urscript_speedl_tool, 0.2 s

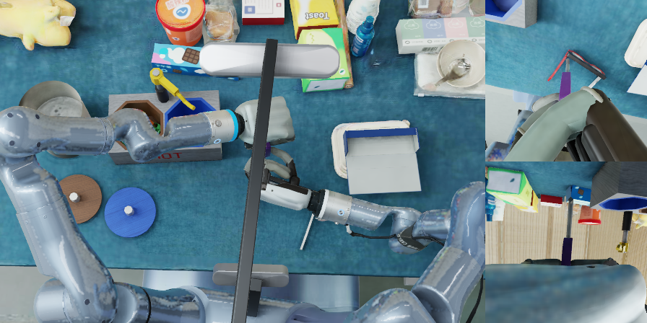R 48 1145 386, -18 20 96, -98 8 -20, 11, tips -12 105 109, -27 119 132, -31 81 85, -49 78 81, -63 79 64. L 47 1126 391, 4 96 -28, 97 3 23, 11, tips 14 101 111, 35 116 132, 29 80 71, 47 78 67, 63 84 55. Camera 1356, 0 95 30, 100 0 0

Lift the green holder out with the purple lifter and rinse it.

speedl(in_tool([0.000, 0.000, 0.000, 0.00, 0.00, 0.00]), a=5) # right
rq_move(175) # right
set_thumb([0.000, 0.000, 0.000]) # right
set_index([0.000, 0.000, 0.000]) # right
set_middle([0.000, 0.000, 0.000]) # right
set_ring([0.000, 0.000, 0.000]) # right
set_little([0.000, 0.000, 0.000]) # right
speedl(in_tool([0.000, 0.000, 0.000, 0.00, 0.00, 0.00]), a=5) # left
rq_move(255) # left
set_thumb([0.000, 0.000, 0.000]) # left
set_index([0.000, 0.000, 0.000]) # left
set_middle([0.000, 0.000, 0.000]) # left
set_ring([0.000, 0.000, 0.000]) # left
set_little([0.000, 0.000, 0.000]) # left
